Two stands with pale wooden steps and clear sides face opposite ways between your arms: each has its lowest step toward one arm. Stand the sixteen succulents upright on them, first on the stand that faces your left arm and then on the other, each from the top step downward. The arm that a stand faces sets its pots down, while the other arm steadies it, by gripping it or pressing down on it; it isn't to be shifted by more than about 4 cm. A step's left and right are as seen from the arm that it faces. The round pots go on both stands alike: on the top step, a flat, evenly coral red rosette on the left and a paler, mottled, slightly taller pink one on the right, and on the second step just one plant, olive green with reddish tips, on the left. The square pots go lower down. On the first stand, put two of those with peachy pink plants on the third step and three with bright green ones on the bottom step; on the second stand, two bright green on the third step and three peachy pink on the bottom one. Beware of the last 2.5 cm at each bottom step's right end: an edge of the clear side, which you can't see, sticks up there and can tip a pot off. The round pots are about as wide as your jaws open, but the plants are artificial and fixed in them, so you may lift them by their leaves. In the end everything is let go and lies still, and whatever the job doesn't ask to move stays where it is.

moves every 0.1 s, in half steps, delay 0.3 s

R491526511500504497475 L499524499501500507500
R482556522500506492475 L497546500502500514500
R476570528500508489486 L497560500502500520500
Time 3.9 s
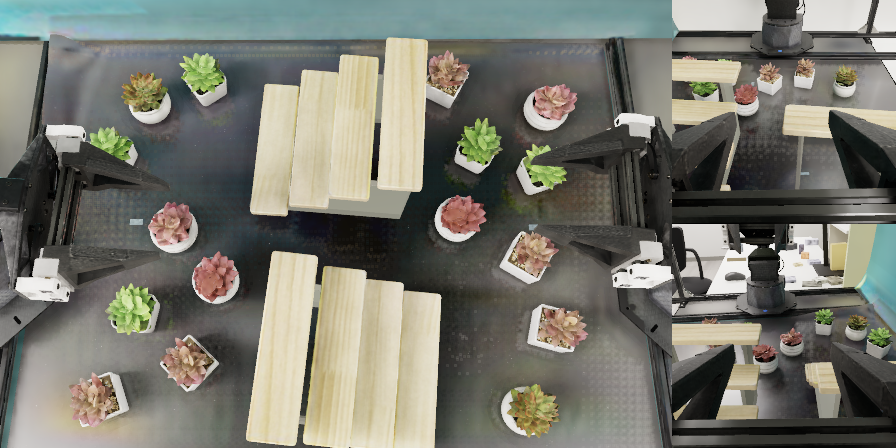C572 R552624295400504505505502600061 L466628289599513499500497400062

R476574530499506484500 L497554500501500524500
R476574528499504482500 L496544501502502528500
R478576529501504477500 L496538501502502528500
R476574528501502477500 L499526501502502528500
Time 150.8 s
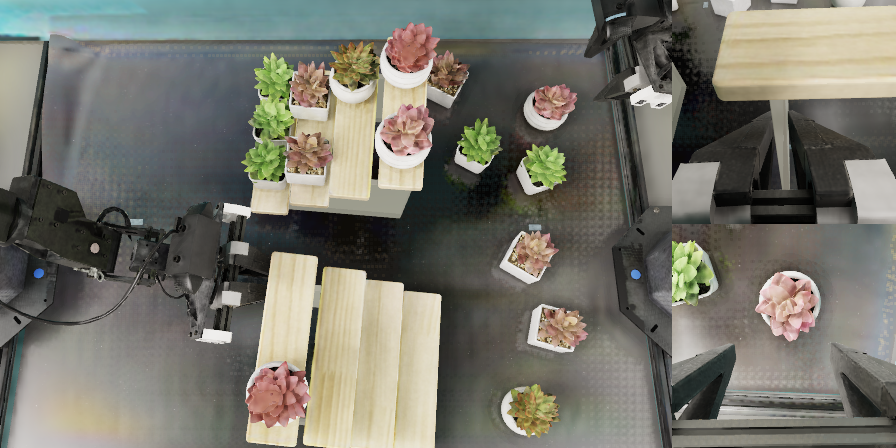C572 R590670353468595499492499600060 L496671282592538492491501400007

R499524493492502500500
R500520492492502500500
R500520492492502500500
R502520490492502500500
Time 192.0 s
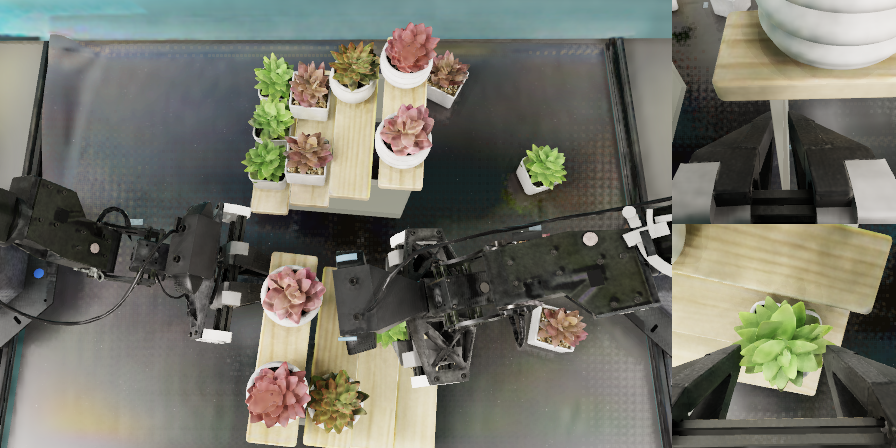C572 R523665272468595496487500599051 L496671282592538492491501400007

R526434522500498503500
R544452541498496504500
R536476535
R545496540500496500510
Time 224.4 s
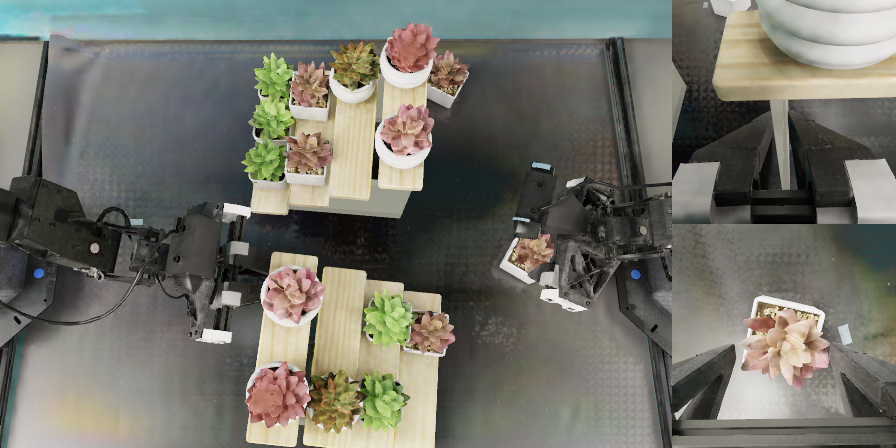C572 R572687298474596509530499595060 L496671282592538492491501400007

R501500499500502500460
R500498500499502501460
R501500499500502500460
R501484499
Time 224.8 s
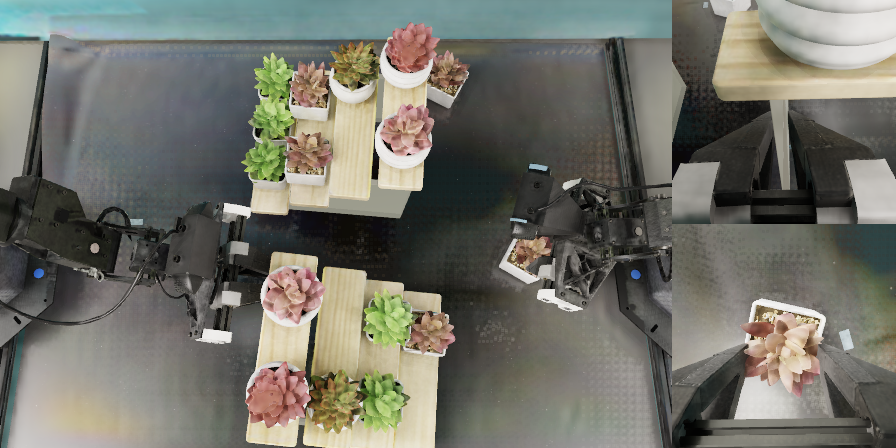C572 R572688298473596509530499595042 L496671282592538492491501400007

R501472499
R496436498
R487404498
R486424497
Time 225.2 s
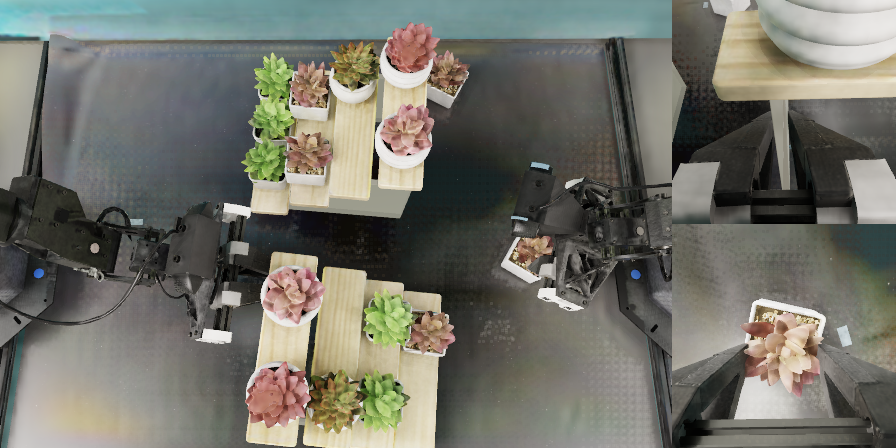C572 R574687298475596510532499595042 L496671282592538492491501400007

R486458497
R486478497
R486484497500496506490
R486484497500498506490
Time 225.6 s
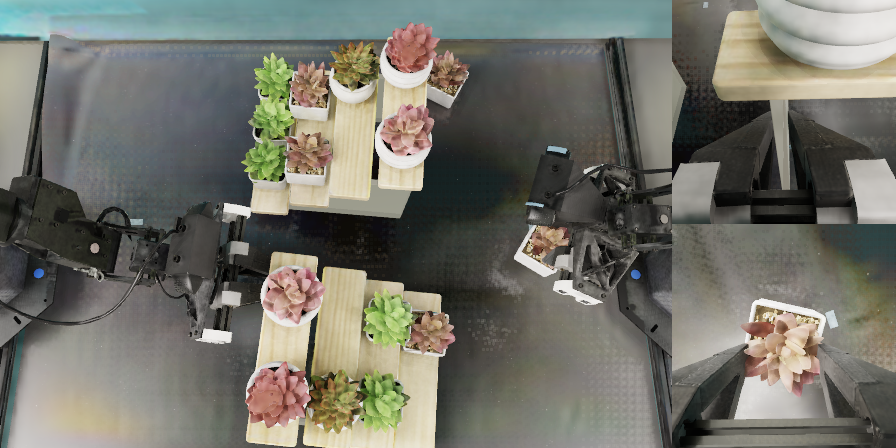C572 R574677298476596510533499594042 L496671282592538492491501400007

R486484500
R490488498
R492492497
R496496498
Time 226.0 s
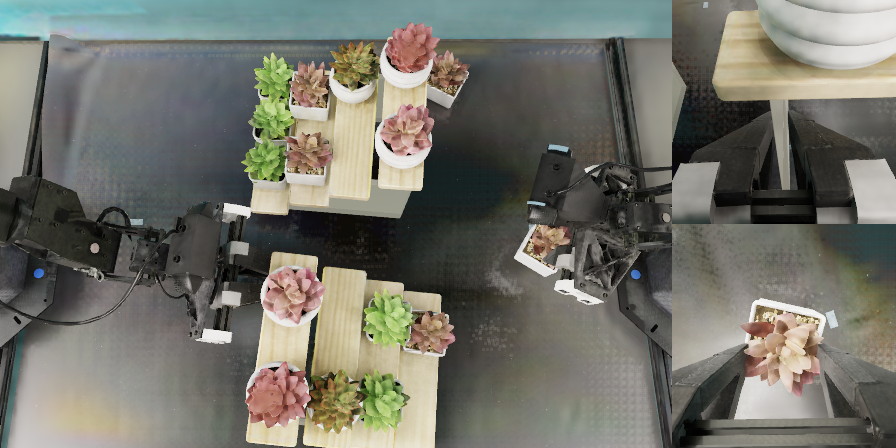C572 R573676298474596510532499595042 L496671282592538492491501400007

hold
hold
hold
hold
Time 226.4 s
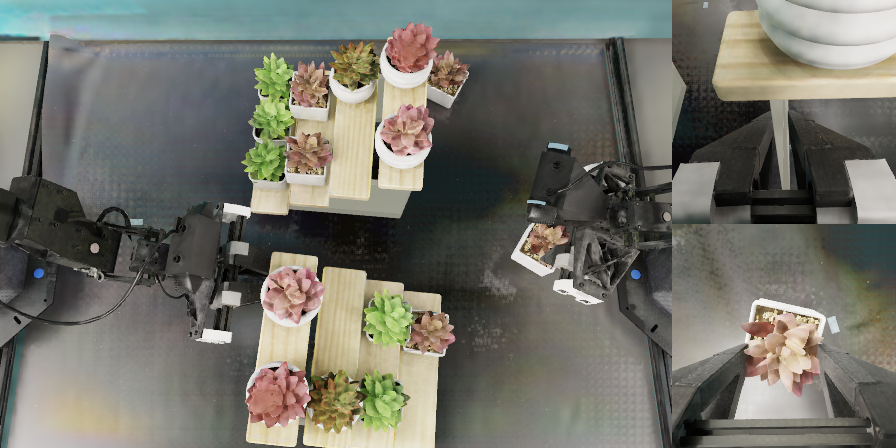C572 R572675298473596510532499595042 L496671282592538492491501400007

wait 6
R492488474500494500490
R483478447500488500490
R486478447500486500490
R481478444500486500490
R473476445501486499490
R467474432501482499490
R463476431501480499490
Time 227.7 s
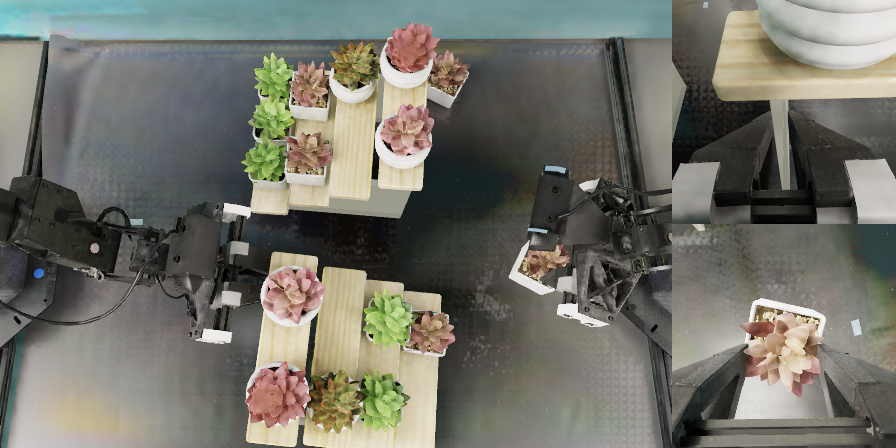C572 R569671290472596507525500597042 L496671282592538492491501400007

R460478434501480499490
R457476436500480500490
R454480436500480500490
R451484436500480500490
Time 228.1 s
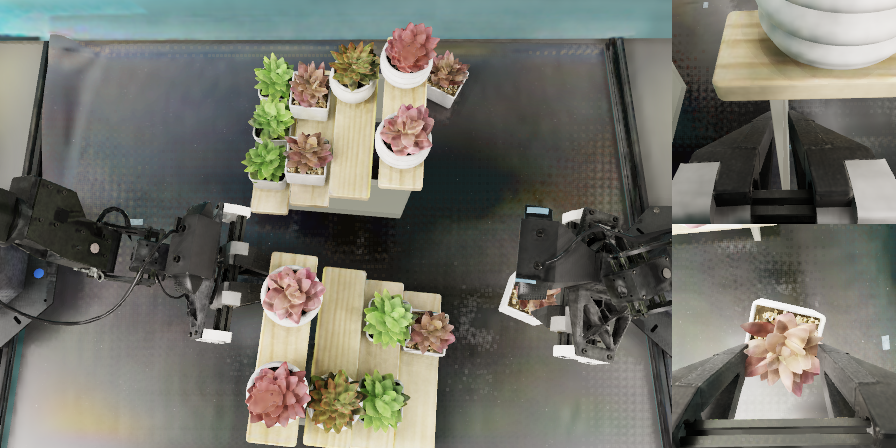C572 R563666278472596504512499599042 L496671282592538492491501400007

R451486436500480500490
R447494440500480500490
R441500443500482500490
R439504447500484500490
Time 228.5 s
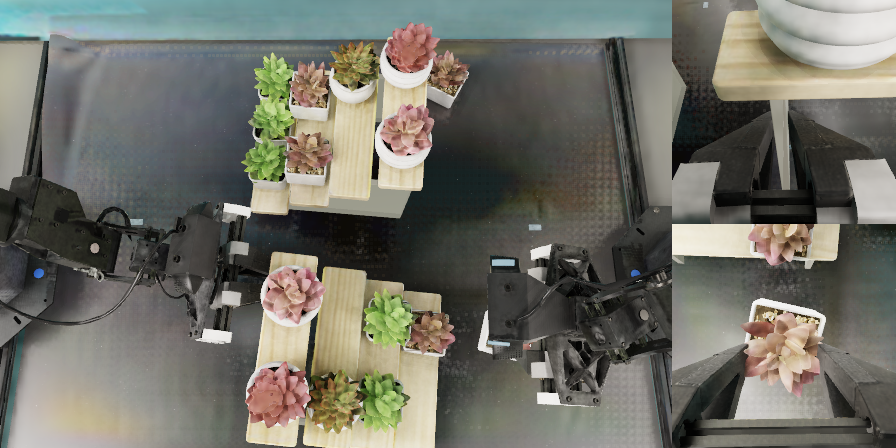C572 R554663266471596501501500600042 L496671282592538492491501400007

R442516456500486500490
R446524466499488501490
R457522477499492501490
R468524492
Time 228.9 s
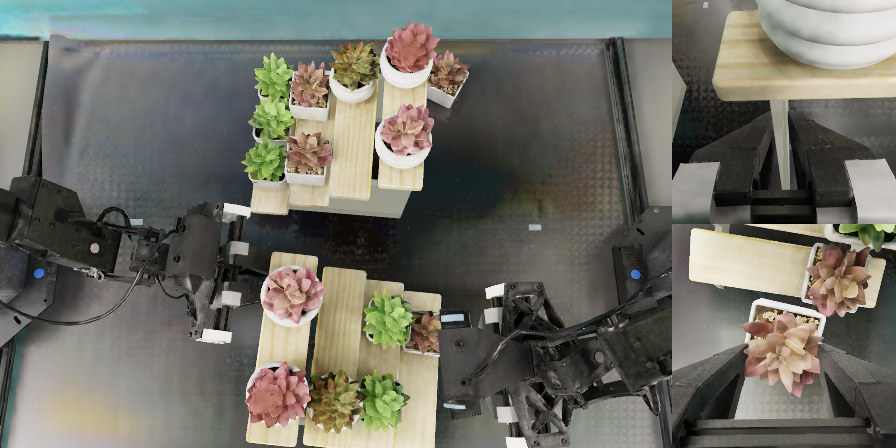C572 R544664257472596498490499599042 L496671282592538492491501400007

R476526501
R479524506
R481520509
R484514509
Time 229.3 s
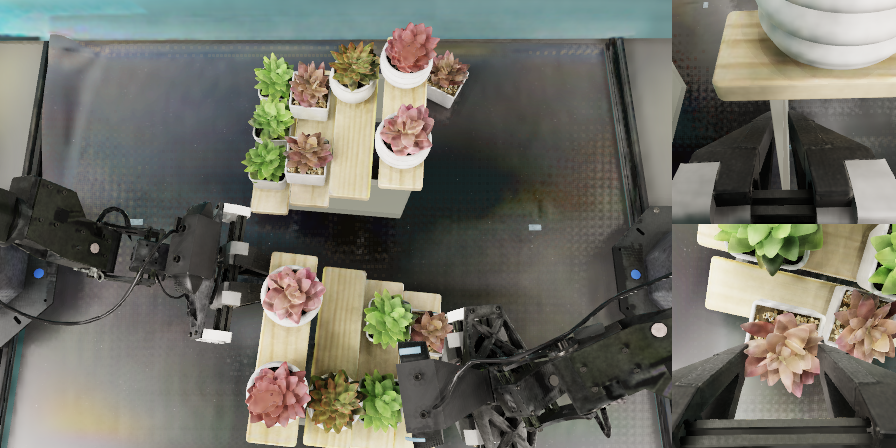C572 R538670254473596496485499599042 L496671282592538492491501400007

R487508507
R490508507
R491510508
R491510511
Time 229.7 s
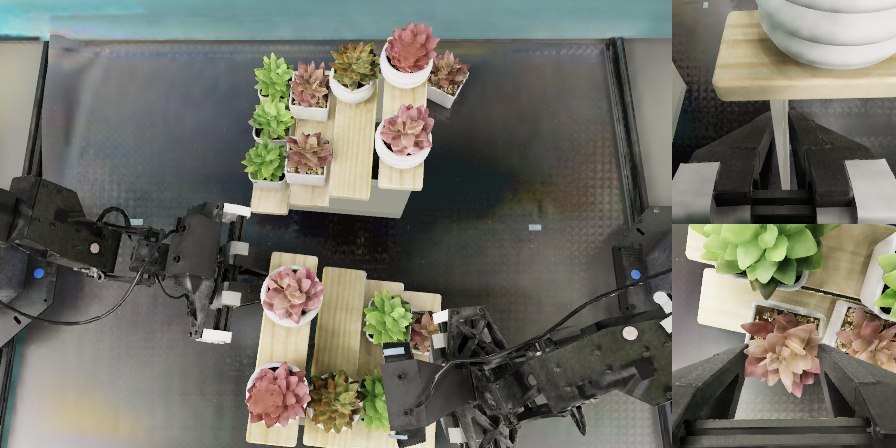C572 R536673254473596496485499599042 L496671282592538492491501400007

R494512511
R497506508
R501502507
R501500510
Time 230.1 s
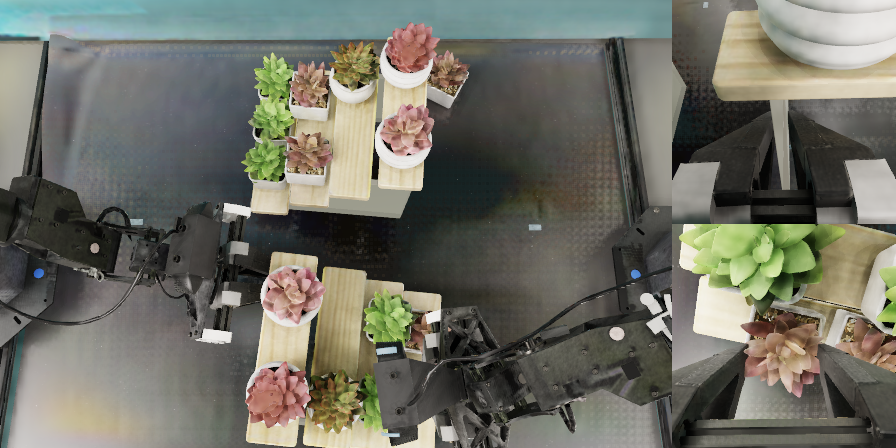C572 R534675254472596496485500599042 L496671282592538492491501400007

R503500509
R503500509
R504498504
R503498503
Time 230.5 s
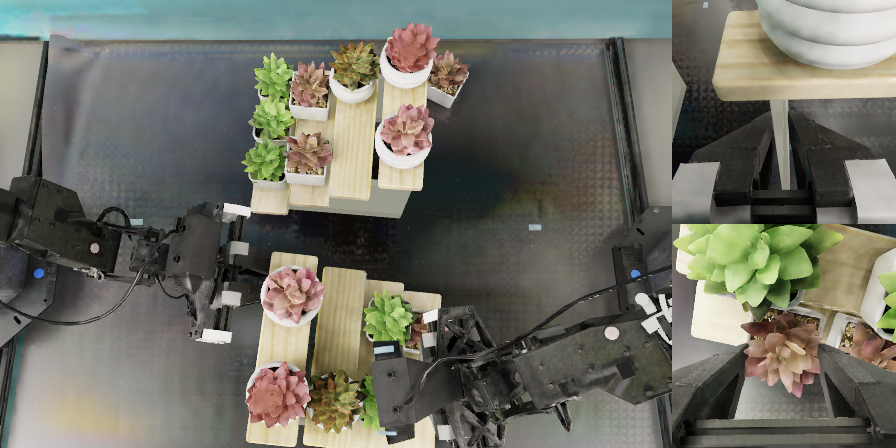C572 R533676255472596496486500599042 L496671282592538492491501400007

hold
R500496500
hold
hold
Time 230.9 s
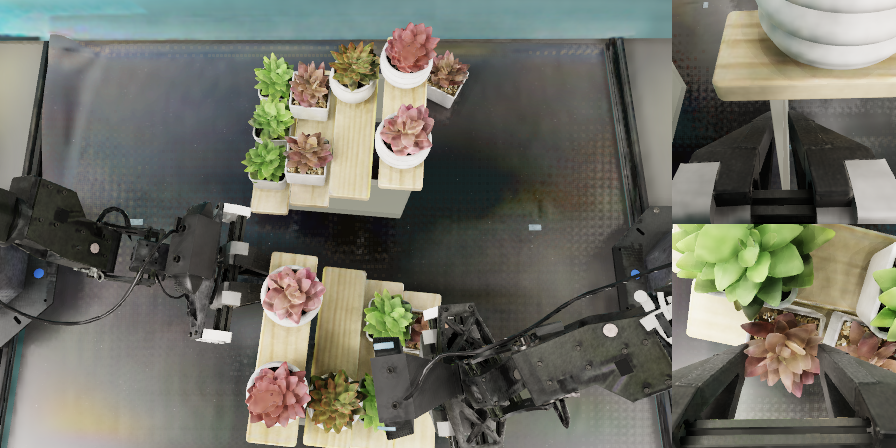C572 R534676255472596496486500599042 L496671282592538492491501400007

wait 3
R499504501
R497510503
R499510501500500500514
R499510501501500499510
R499506501501500499507
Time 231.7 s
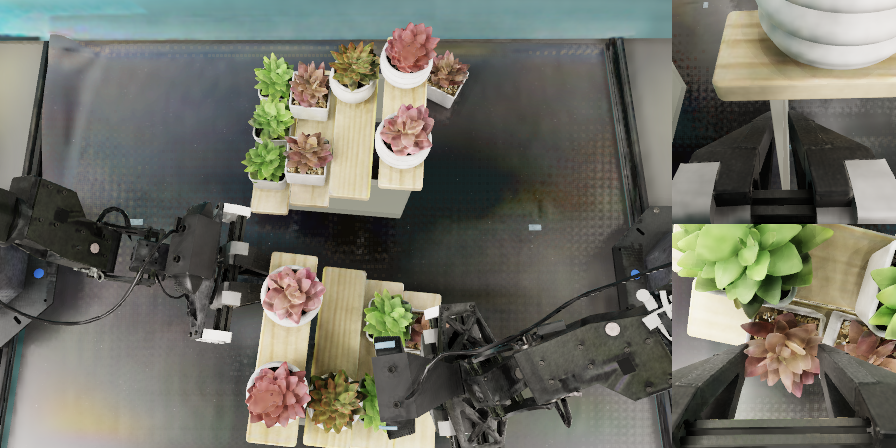C572 R534676256472596496486500599042 L496671282592538492491501400007

R500508503
R501508501
R500508500
R504476502
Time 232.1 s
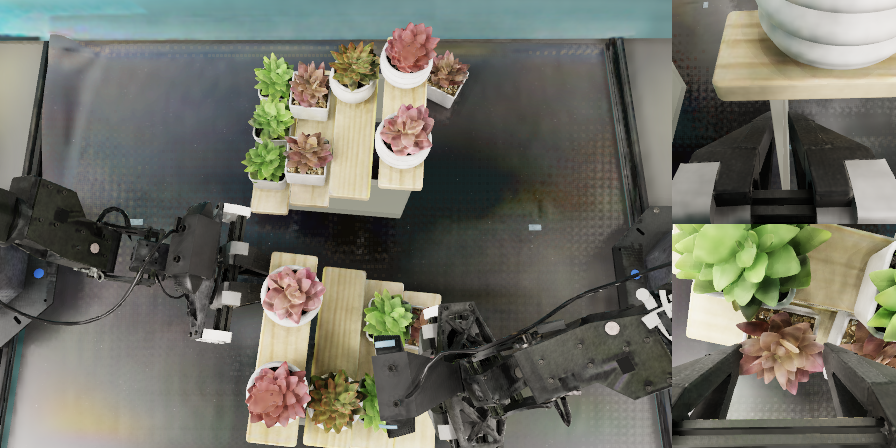C572 R534676256471596496486500599051 L496671282592538492491501400007

R510440502
R509432519499502501500
R505438534497504506500
R507460557497510506510
R510474573497514506510
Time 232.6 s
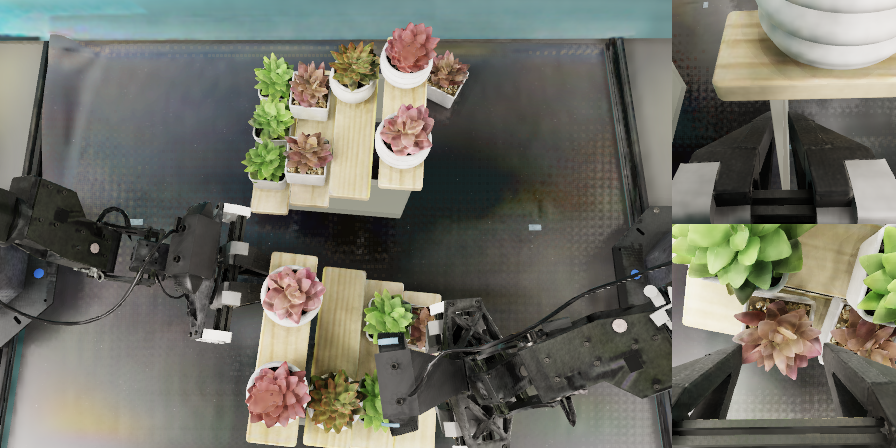C572 R536671257474597498486499599051 L496671282592538492491501400007

R517488580500514503506
R512492554500510503500
R512494554500510503500
R514498561499510501500
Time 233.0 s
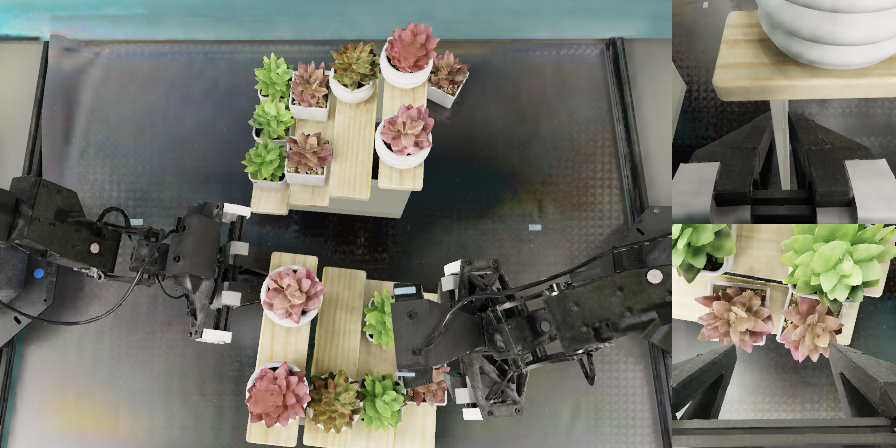C572 R537666269471596499493499600060 L496671282592538492491501400007

R514498577500514503500
R509498557499512501500
R511500553499512501500
R512500560498512504500
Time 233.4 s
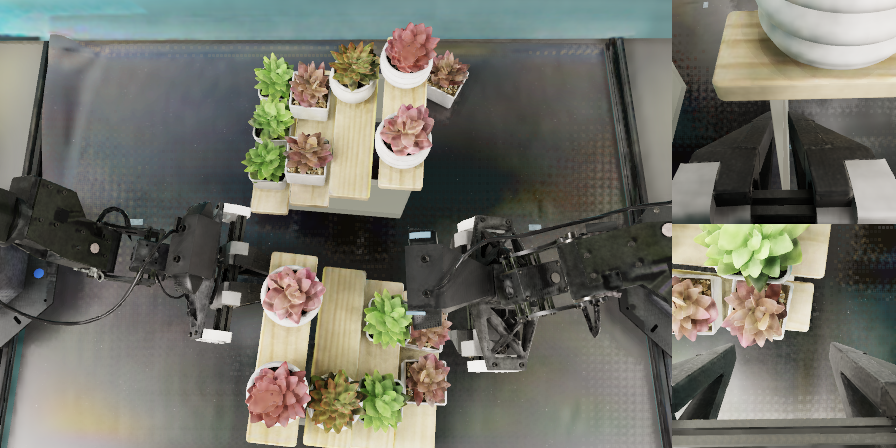C572 R540665281470595501500499600060 L496671282592538492491501400007

R514502577500516503500
R511500558500514503500
R510502554499514501500
R512502560500514503500
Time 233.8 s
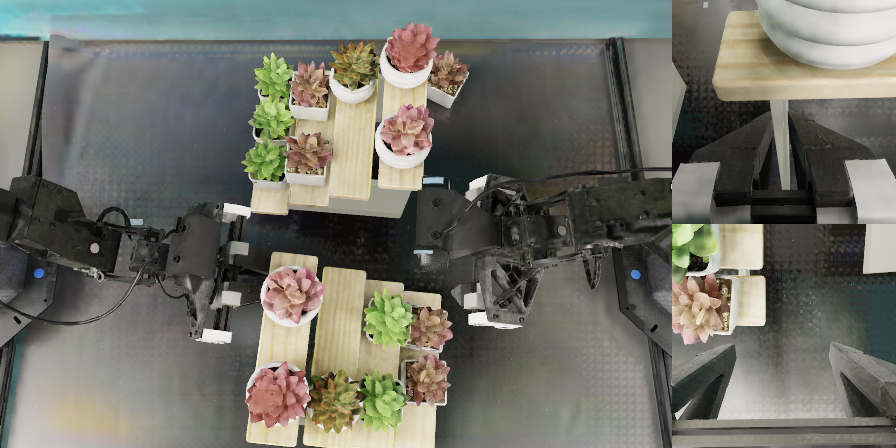C572 R542665292469595504509499600060 L496671282592538492491501400007

R514502577500518503500
R511502556499512501500
R510504554499512501500
R509506560499514501500
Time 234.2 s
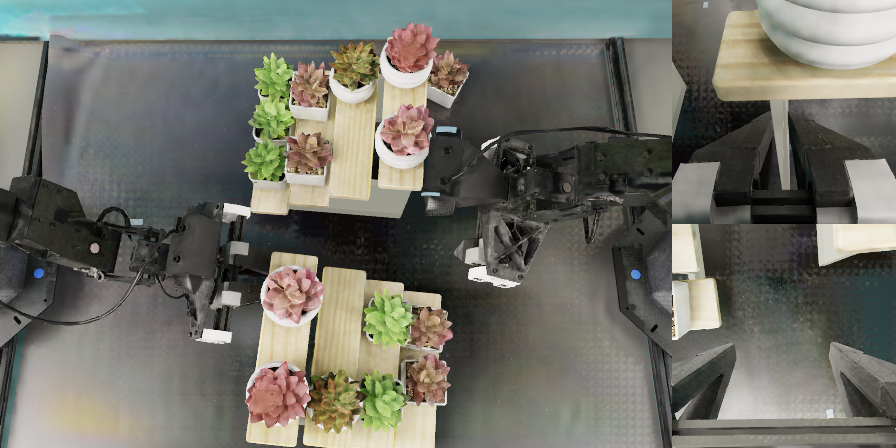C572 R544666304468595507518499598060 L496671282592538492491501400007

R512506577500518503500
R509508557499514501500
R511510556499512501500
R511512561499512501500
